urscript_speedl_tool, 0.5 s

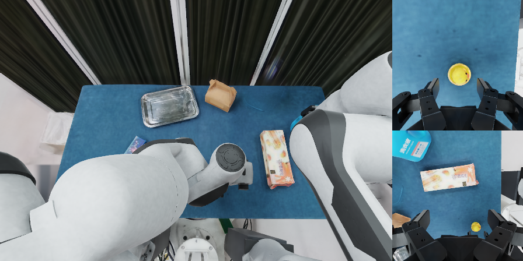R 280 541 179, 1 100 2, -9 2 -100, 85. L 74 787 120, 0 100 0, -9 0 -100, 58. Camera 867, -1 93 38, 100 1 0

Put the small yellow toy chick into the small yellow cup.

speedl(in_tool([0.000, 0.000, 0.000, 0.00, 0.00, 0.00]), a=5) # right
rq_move(0) # right
speedl(in_tool([0.001, 0.001, -0.067, 0.00, 0.00, 0.00]), a=5) # left
rq_move(83) # left
